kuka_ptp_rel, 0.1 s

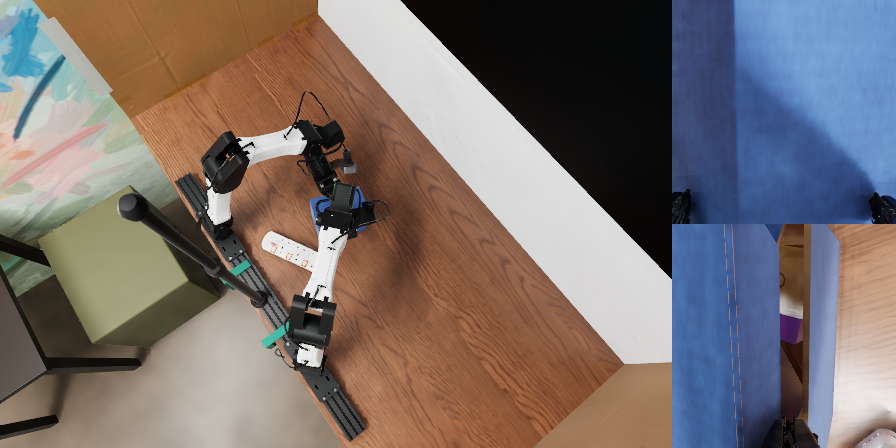R joints 42 103 88 -55 2 61, 315 20 158, 27 17 -95, -31 -92 -26, 0. L joints -4 107 79 -58 47 9, 347 104 144, 0 -73 -69, -25 -67 70, 64. Camera 56 -272 1349, 19 24 -95, 81 -59 1

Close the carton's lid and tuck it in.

R: PTP_REL {A1 -0.08, A2 -0.12, A3 -0.17, A4 0.03, A5 -0.03, A6 -0.07}
L: GRIP(64.0)
